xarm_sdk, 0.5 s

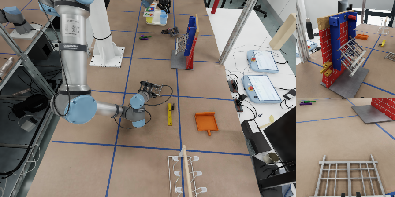R 386 -407 36, 21 74 -64, 96 -28 0, 20. L 498 282 276, 41 -76 -50, -88 -47 0, 21. Camera 403 -1124 972, -2 58 -82, 100 6 1
right.set_servo_cartesian([385.8, -406.7, 36.4, 179.7, -50.2, 74.2])
right.set_gripper_position(192)
left.set_servo_cartesian([498.1, 281.7, 276.0, 179.5, -59.9, -61.4])
left.set_gripper_position(205)

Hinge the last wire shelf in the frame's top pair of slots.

right.set_servo_cartesian([388.9, -391.6, 31.3, 179.6, -50.2, 74.3])
right.set_gripper_position(195)
left.set_servo_cartesian([498.1, 281.8, 276.0, 179.5, -59.9, -61.4])
left.set_gripper_position(199)
